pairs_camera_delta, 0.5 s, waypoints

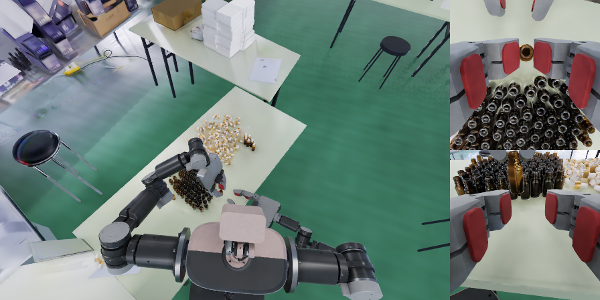R 39 260 1292, -80 -28 52, 55 -70 47, 49. L -22 226 1266, 24 60 76, -47 76 -45, 17. Camera 1300, 1 -51 -86

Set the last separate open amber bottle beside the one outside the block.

R: position x=-4 y=+6 z=-5 rotation rx=+0.0 ry=-0.1 rz=-0.1 grip=-1 | L: position x=+7 y=+23 z=+41 rotation rx=-0.2 ry=-0.1 rz=+0.1 grip=-1
